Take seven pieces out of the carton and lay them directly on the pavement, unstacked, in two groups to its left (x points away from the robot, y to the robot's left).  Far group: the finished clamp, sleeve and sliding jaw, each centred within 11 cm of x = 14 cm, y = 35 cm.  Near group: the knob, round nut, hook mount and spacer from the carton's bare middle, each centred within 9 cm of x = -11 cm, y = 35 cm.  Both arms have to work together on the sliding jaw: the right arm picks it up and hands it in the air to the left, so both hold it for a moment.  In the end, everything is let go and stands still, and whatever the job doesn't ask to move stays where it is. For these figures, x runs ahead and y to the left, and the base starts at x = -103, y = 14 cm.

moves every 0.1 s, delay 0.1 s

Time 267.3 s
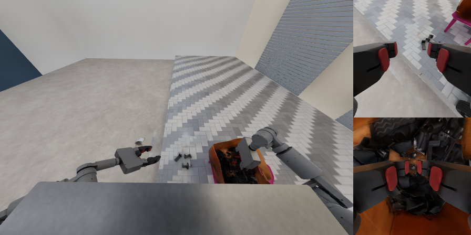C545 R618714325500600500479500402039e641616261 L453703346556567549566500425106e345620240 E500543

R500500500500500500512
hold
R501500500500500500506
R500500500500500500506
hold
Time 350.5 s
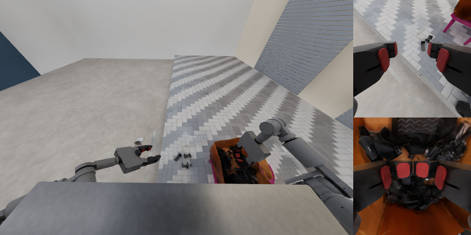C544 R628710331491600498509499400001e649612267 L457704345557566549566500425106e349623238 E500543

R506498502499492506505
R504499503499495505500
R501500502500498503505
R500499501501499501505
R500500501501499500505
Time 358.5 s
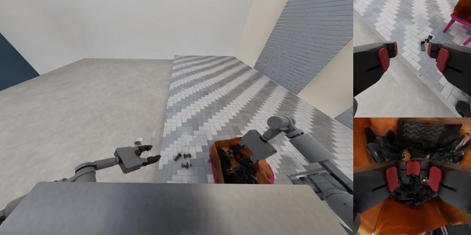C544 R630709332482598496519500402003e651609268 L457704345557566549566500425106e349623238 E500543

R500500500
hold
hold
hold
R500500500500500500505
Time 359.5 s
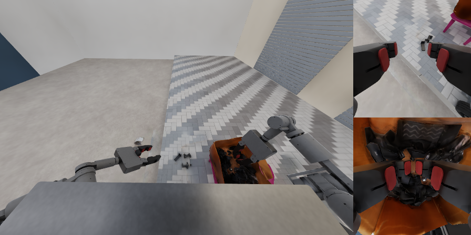C544 R630708332482598496520500402006e651609268 L457704345557566549566500425106e349623238 E500543

hold
R500500500500500500505
R500500500500500500505
hold
hold
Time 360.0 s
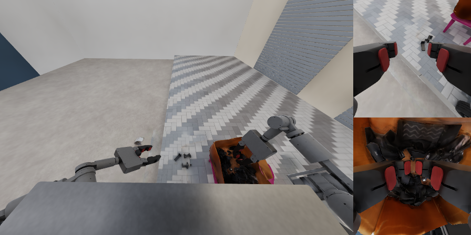C544 R630708332482598496520500402011e651609268 L457704345557566549566500425106e349623238 E500543

hold
hold
hold
hold
R500500500500500500505
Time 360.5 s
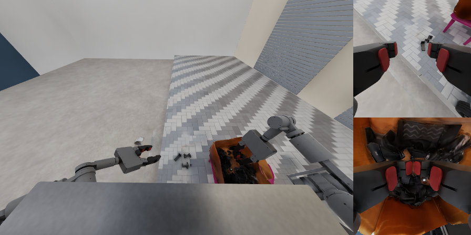C544 R630708332482598497520500402003e651609268 L457704345557566549566500425106e349623238 E500543

R500500500500500500505
hold
hold
hold
hold
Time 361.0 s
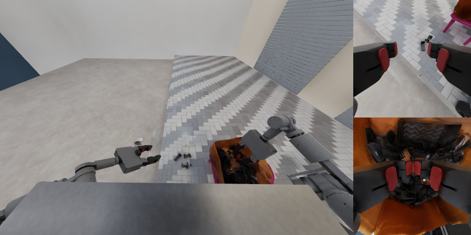C544 R630708332482598497520500402003e651609268 L457704345557566549566500425106e349623238 E500543

hold
R500500500500500500505
R500500500500500500505
hold
hold
hold
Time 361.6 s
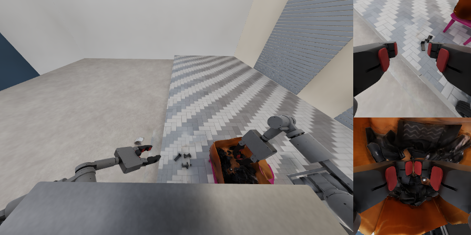C544 R630708332482598497520500402003e651609268 L457704345557566549566500425106e349623238 E500543

R500500500500500500505
hold
hold
hold
R500501500500500500505
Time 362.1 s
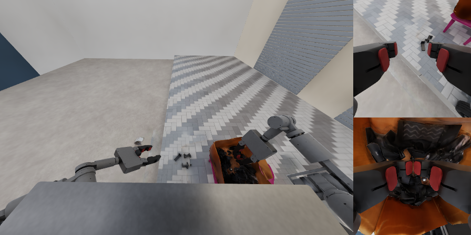C544 R630708332482598497520500402003e651609268 L457704345557566549566500425106e349623238 E500543

R500500500500500500505
hold
hold
hold
hold
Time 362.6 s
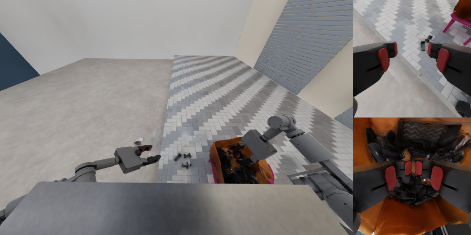C544 R630708332482598497520500402004e651609268 L457704345557566549566500425106e349623238 E500543

R500500500500500500505
R500502499501498493505
R501502499503495486500
R501504499504494484500
R501506498504494484500
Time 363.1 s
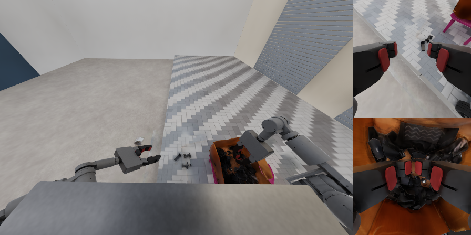C544 R630708332492600498522500403007e650610268 L457704345557566549566500425106e349623238 E500543

R501507499503497490500
R500507500501499497505
R501506500500500500505
R501505500
R500504500
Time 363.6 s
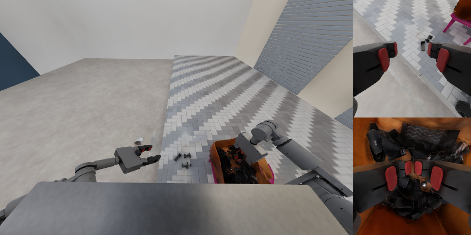C544 R629711332505600502527500404006e647614267 L457704345557566549566500425106e349623238 E500543

R500504500
R501504499
R501503499
R504503498
R501501500
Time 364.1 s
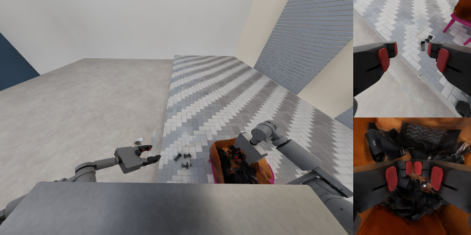C544 R629712332505600502527501404004e647614267 L457704345557566549566500425106e349623238 E500543

R500502499
R500502497500501500500
R499501496500503501500
R499501495499504501500
R499501495499508501500
R498501495499511502500
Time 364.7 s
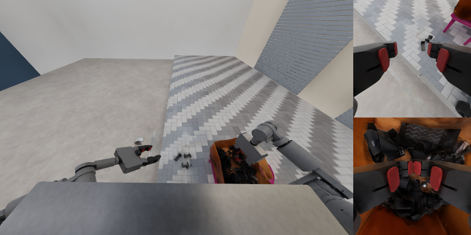C544 R630712332505600502525501403005e647614266 L457704345557566549566500425106e349623238 E500543

R497500495500511502500
R496500495500511502500
R496501494499509502500 B500500495
R496500496500510502500
R497500497500509502500
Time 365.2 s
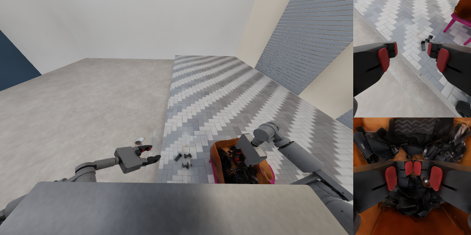C544 R628713328502600500505500400003e647616264 L457704345557566549566500425106e349623238 E500543

R497500496500507502505
R498500498500504501505
R499500499500501500505e496504500
hold
hold
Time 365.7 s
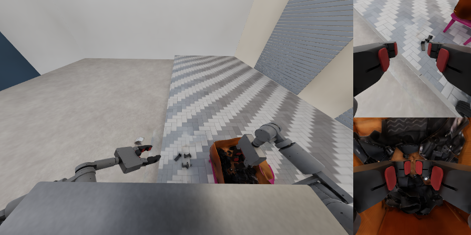C544 R627713327499600500497500400011e646617263 L457704345557566549566500425106e349623238 E500543

hold
hold
hold
hold
R501500500500500500505
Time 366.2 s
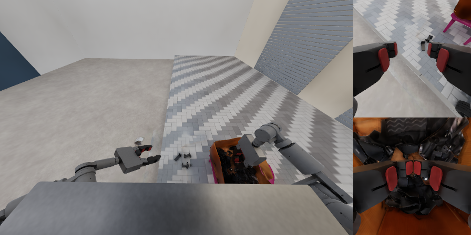C544 R627713327500600500497500400003e646617263 L457704345557566549566500425106e349623238 E500543

R500500500500500500505
hold
hold
hold
hold
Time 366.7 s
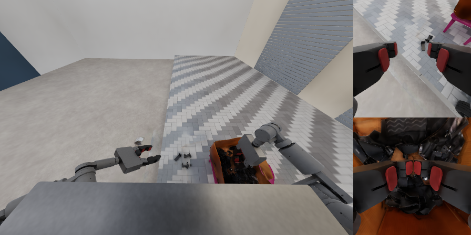C544 R627713327500600500497500400003e646617263 L457704345557566549566500425106e349623238 E500543

R500500500500500500505
R501500500500500500505
hold
hold
hold
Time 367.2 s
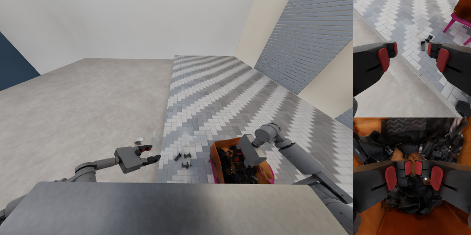C544 R627713327500600500497500400004e646617263 L457704345557566549566500425106e349623238 E500543

R500500500500500500505
R500500500500500500505
R500500500500500500505
hold
hold
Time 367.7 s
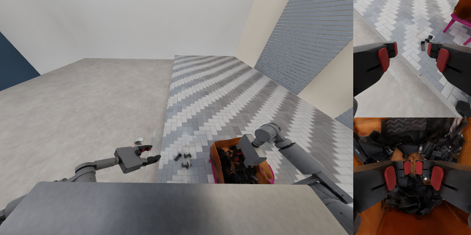C544 R627713327500600500497500400007e646617263 L457704345557566549566500425106e349623238 E500543

hold
R500500500500500500505
R500500500500500500505
hold
hold
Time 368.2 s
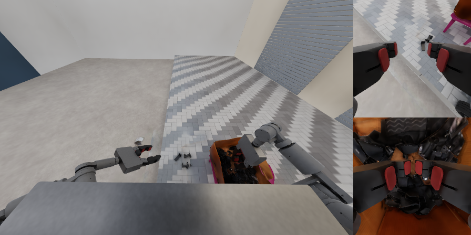C544 R627713327500600500497500400006e646617263 L457704345557566549566500425106e349623238 E500543

hold
hold
R500501500500500500505
R500501500500500500505
R500500500500500500505
hold
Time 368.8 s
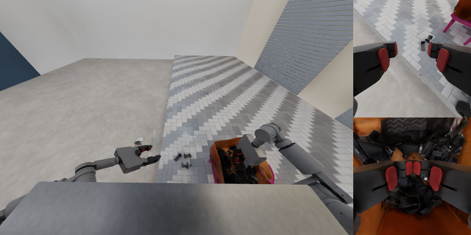C544 R627713327499600500497500400008e646617263 L457704345557566549566500425106e349623238 E500543

hold
hold
hold
R500500500500500500505
R500500500500500500505
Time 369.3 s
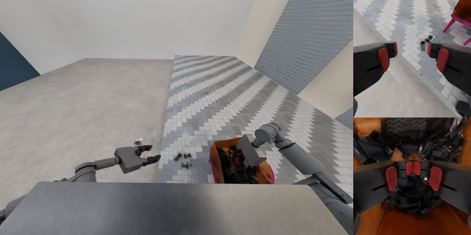C544 R627713327499600500497500400003e646617263 L457704345557566549566500425106e349623238 E500543

hold
hold
hold
R500500500500500500505
R500500500500500500505
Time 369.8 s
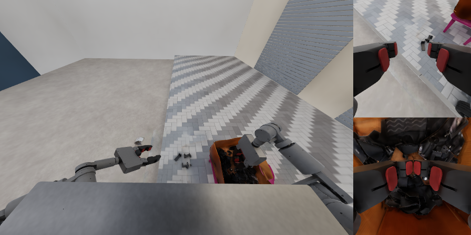C544 R627713327499600500497500400006e646617263 L457704345557566549566500425106e349623238 E500543

hold
hold
hold
R500500500500500500505
R500501500500500500505
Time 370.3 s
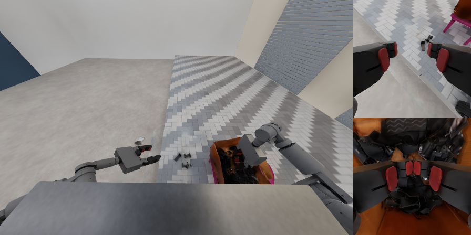C544 R627713327499600500497500400003e646617263 L457704345557566549566500425106e349623238 E500543

hold
hold
R500500500500500500505
R499492499499502496500
R498485497499504493500
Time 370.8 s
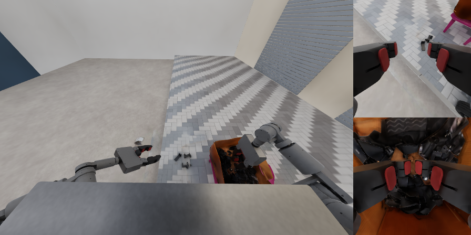C544 R627712327501600500496500400010e645617264 L457704345557566549566500425106e349623238 E500543

R491482490499507488500
R486482482498509485500
R481490478498509485500
R482498476498508485500
R486501481499506488500
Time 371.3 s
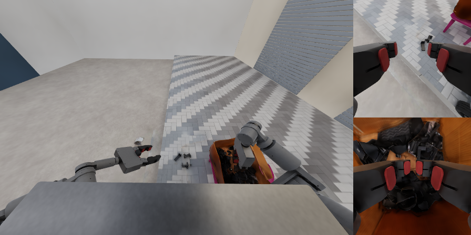C544 R621705319523597495482499402009e633620272 L457704345557566549566500425106e349623238 E500543

R489501486499505492500
R494500494500502496500
R499500498
hold
hold
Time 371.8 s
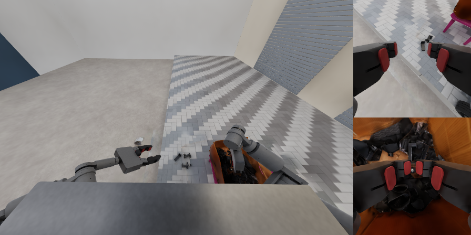C544 R617706314532594492477500403008e623622274 L457704345557566549566500425106e349623238 E500543

hold
hold
hold
hold
hold
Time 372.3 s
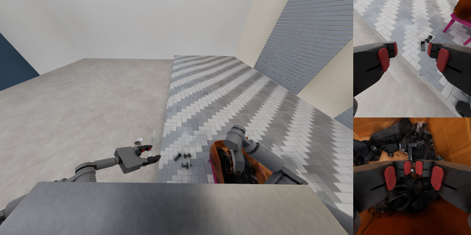C544 R617706314532594492477500403009e623622274 L457704345557566549566500425106e349623238 E500543

hold
hold
hold
hold
hold
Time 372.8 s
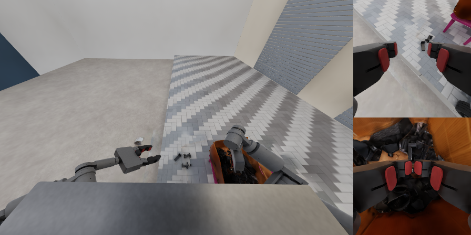C544 R617706314532594492477500403003e623622274 L457704345557566549566500425106e349623238 E500543

hold
hold
hold
hold
hold
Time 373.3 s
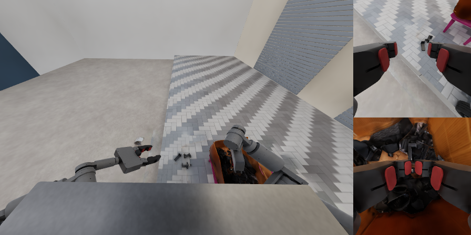C544 R617706314532594492477500403003e623622274 L457704345557566549566500425106e349623238 E500543

hold
hold
hold
hold
hold
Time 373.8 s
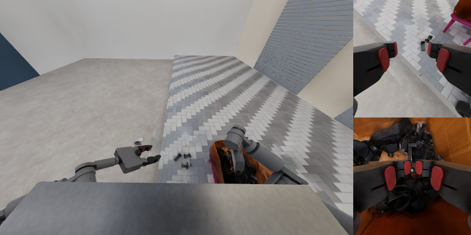C544 R617706314533594492477500403010e623622274 L457704345557566549566500425106e349623238 E500543

hold
hold
hold
hold
hold
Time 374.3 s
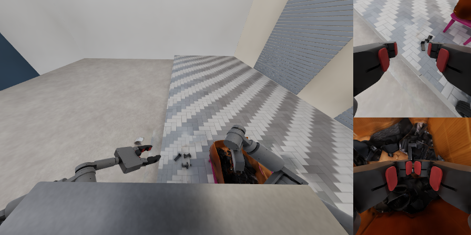C544 R617706314533594492477500403008e623622274 L457704345557566549566500425106e349623238 E500543

hold
hold
hold
hold
hold
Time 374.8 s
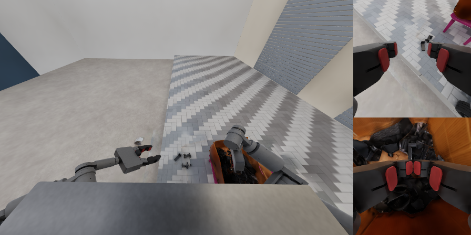C544 R617706314532594492477500403003e623622274 L457704345557566549566500425106e349623238 E500543

hold
hold
hold
hold
hold
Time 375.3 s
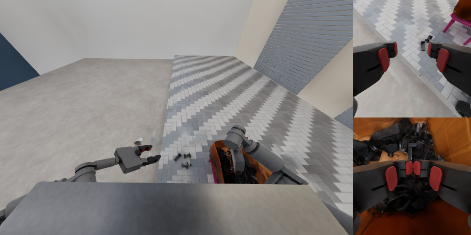C544 R617706314532594492477500403003e623622274 L457704345557566549566500425106e349623238 E500543

hold
hold
hold
hold
hold
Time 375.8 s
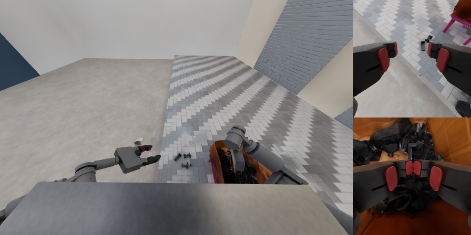C544 R617706314532594492477500403003e623622274 L457704345557566549566500425106e349623238 E500543

hold
hold
hold
hold
hold
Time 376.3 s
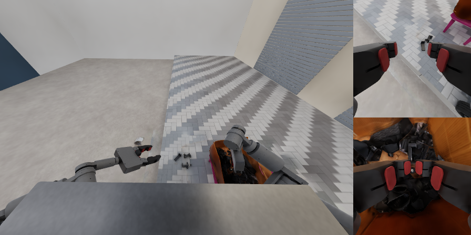C544 R617706314532594492477500403007e623622274 L457704345557566549566500425106e349623238 E500543

hold
hold
hold
hold
hold
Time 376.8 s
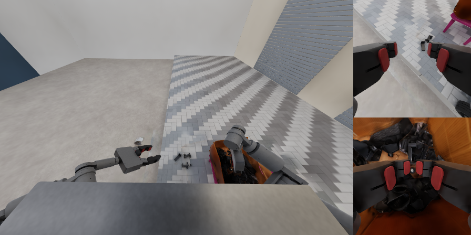C544 R617706314533594492477500403009e623622274 L457704345557566549566500425106e349623238 E500543

hold
hold
hold
hold
hold
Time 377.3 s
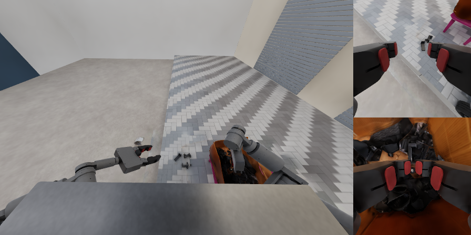C544 R617706314532594492477500403010e623622274 L457704345557566549566500425106e349623238 E500543

hold
hold
hold
hold
R499504501500502500500
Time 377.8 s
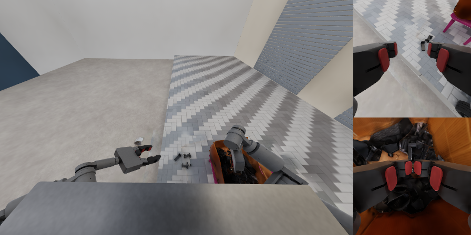C544 R617706314533594492477500403003e623622274 L457704345557566549566500425106e349623238 E500543

R498509502500503500500
R498511501500503500505
R499511500500503500500
R500509500
R499508500500502500500
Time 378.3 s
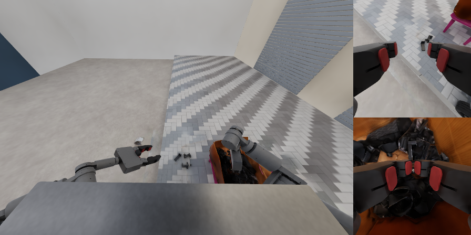C544 R617710315533594491473501404006e622623274 L457704345557566549566500425106e349623238 E500543

R499506499500503500500
R499506499500503500505
R498506497
R498505499
R499504498
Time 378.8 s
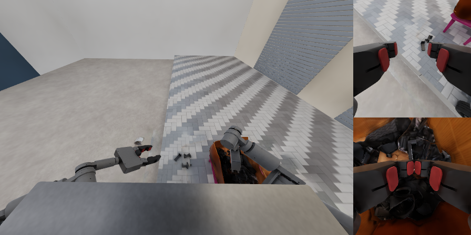C544 R617711315533594490469501405004e621623274 L457704345557566549566500425106e349623238 E500543

R499503499
R500503503499503501500
R501502504499505501500
R501500507500507501500
R502500506500508500500
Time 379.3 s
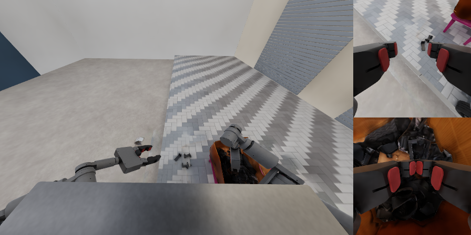C544 R618711316532594488466499406004e620622276 L457704345557566549566500425106e349623238 E500543

R502500507501508500500
R502501508501509500500
R503501508501509500500
R503500509501509500500
R504500509501510499500
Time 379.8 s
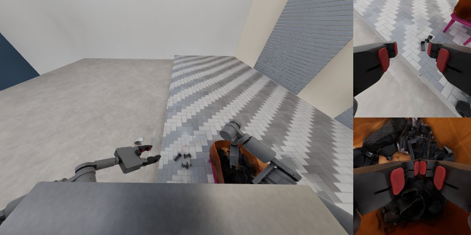C544 R618712318529594482455497411004e619620279 L457704345557566549566500425106e349623238 E500543

R504500508502510499500
R504500509502510500500
R505500509502509500500
R505500510501507500500
R505500506500507500500
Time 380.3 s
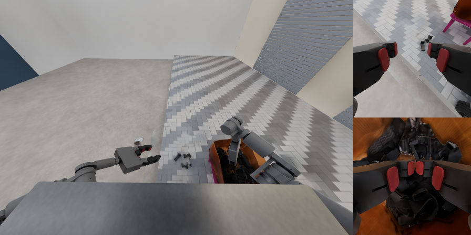C544 R622712322528594480442500419003e618617283 L457704345557566549566500425106e349623238 E500543

R505500506500507500505
R504500505500507500505
R503498504500505500500
R500496501
R500491500
